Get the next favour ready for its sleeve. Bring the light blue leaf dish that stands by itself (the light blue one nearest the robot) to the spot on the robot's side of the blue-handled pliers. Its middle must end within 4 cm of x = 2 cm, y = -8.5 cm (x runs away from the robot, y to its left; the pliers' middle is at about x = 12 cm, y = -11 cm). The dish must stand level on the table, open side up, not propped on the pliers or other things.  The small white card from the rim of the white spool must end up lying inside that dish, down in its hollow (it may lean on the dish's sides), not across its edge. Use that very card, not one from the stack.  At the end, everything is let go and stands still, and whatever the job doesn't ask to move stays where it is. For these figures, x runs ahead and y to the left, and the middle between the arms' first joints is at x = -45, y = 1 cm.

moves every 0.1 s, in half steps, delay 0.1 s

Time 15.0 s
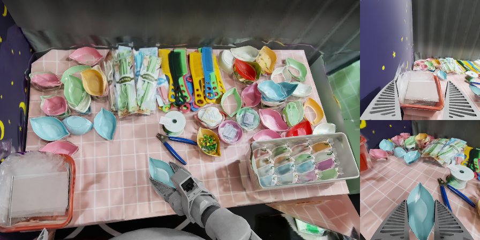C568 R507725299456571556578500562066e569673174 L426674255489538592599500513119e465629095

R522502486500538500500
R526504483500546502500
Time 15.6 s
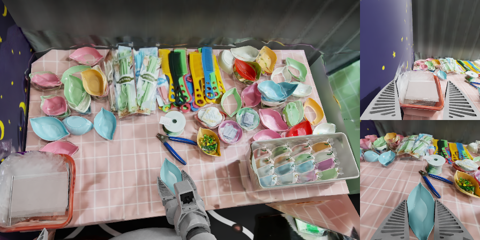C568 R515726295484570569597500523066e545668157 L426674255489538592599500513119e465629095

R511516489500518500500
R509522493500508500500
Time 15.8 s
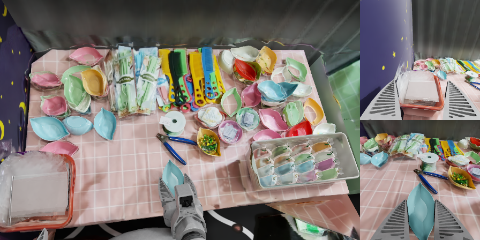C568 R516727293488571570599501516066e541666154 L426674255489538592599500513119e465629095

R506514497
R506504501
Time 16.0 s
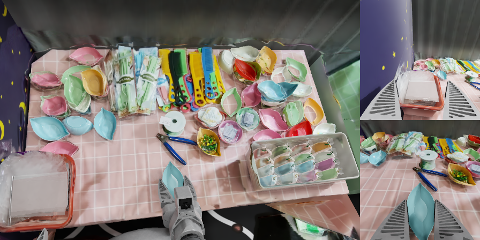C568 R516729293489571570599501515066e540666153 L426674255489538592599500513119e465629095

hold
hold
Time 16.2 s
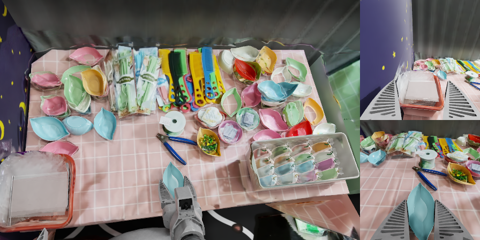C568 R516729293489571570599501515066e540666153 L426674255489538592599500513119e465629095

hold
R502498500500502500518
R502496500500502500518
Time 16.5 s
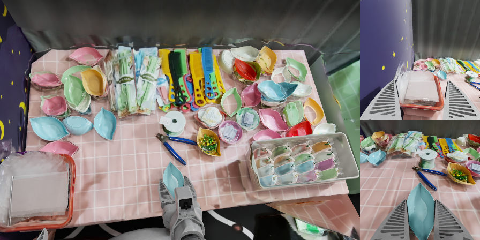C568 R516729293489571570599501515071e540666153 L426674255489538592599500513119e465629095

R502464504503498494512
R499432506505494490500
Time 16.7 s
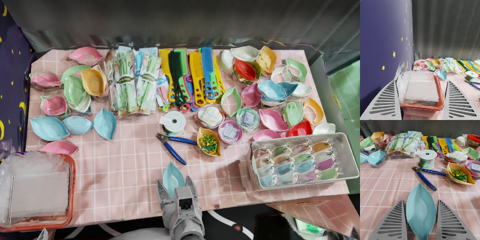C568 R517727293490571570599499515082e540666153 L426674255489538592599500513119e465629095

R486430535518474466500
R483446563528458443500e598542565
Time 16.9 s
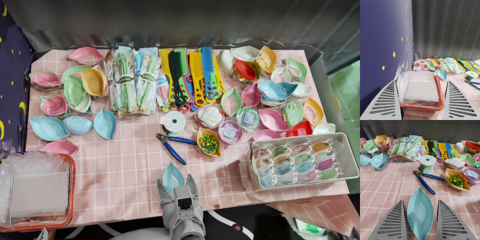C568 R515719295491568573597490522083e545668156 L426674255489538592599500513119e465629095

R486464575534452431500
R493470580536454429500
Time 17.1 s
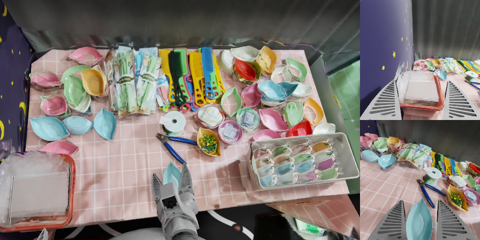C568 R511716301493561579587465535083e554671163 L426674255489538592599500513119e465629095

R491470582534454429500
R491468584534454431500
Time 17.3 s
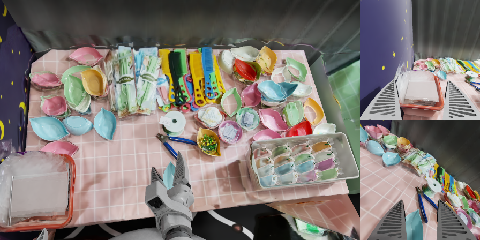C568 R508714307493553584568441543083e565673173 L426674255489538592599500513119e465629095

R495472584533456433500
R499474584531458435500
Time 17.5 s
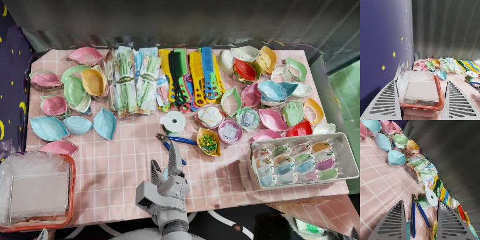C568 R505713313490546588545423545083e574672184 L426674255489538592599500513119e465629095

R497488578523466440500
R500498576518474446500e516476588
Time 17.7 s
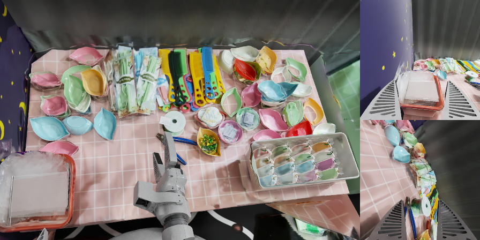C568 R503713319486542590521412544083e579670194 L426674255489538592599500513119e465629095

R503502563513482457500e499484560
R497510544506486466500
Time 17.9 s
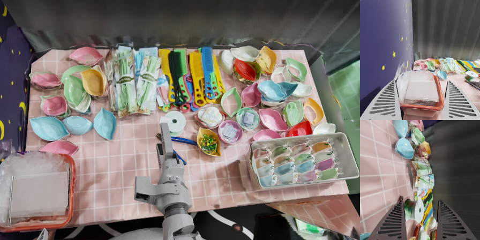C568 R503714325487540591503408540083e580668201 L426674255489538592599500513119e465629095

R495504524504492482500
R500492516
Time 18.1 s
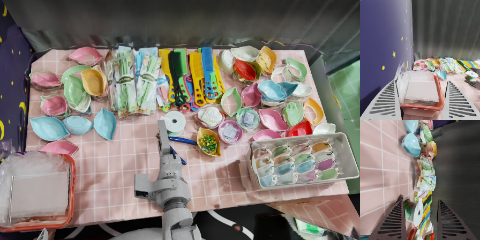C568 R503716327487540591495408539083e580667204 L426674255489538592599500513119e465629095

R498494504
R498496502
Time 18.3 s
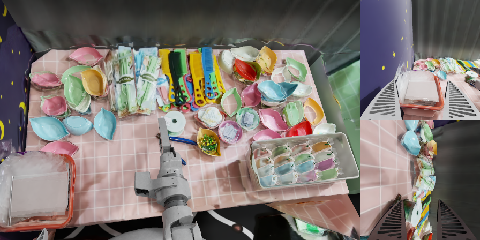C568 R503716328487540591494408539083e580667205 L426674255489538592599500513119e465629095

R498494502
R498494502
R498496502
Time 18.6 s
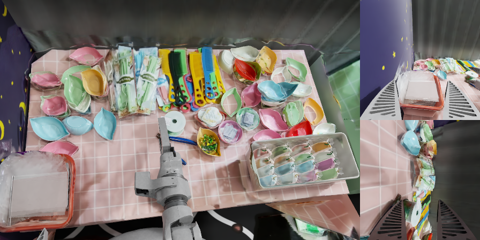C568 R503715328487539591494408539083e580667205 L426674255489538592599500513119e465629095

hold
hold
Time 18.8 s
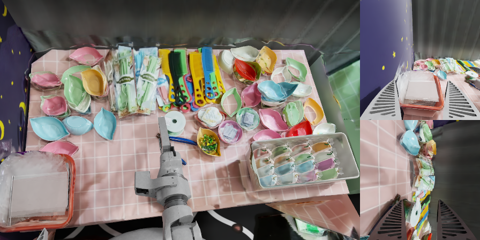C568 R503715328487539591494408539083e580667205 L426674255489538592599500513119e465629095

hold
R496510522500500500462
R491518543500500500462
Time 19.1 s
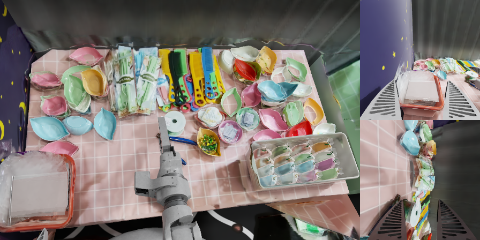C568 R502716329487539591494408538064e579667206 L426674255489538592599500513119e465629095

R493522546498502502481
R494518538
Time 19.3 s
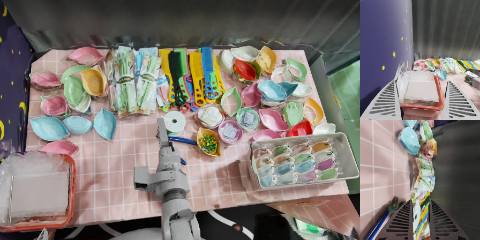C568 R502718334487539591494408538043e576667207 L426674255489538592599500513119e465629095

R496512522
R499506508
